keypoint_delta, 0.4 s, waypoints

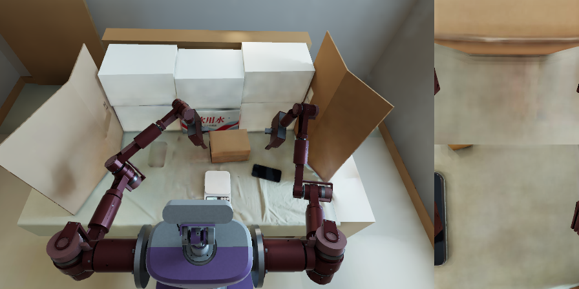R 304 1115 785, -22 97 12, 20 -7 98, 92. L -41 1108 779, 37 93 4, 11 -1 -99, 92. Camera 1245, 2 83 56, 100 -3 0

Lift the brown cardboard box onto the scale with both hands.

R474500536479479466433495480 L500500500500500504500500495
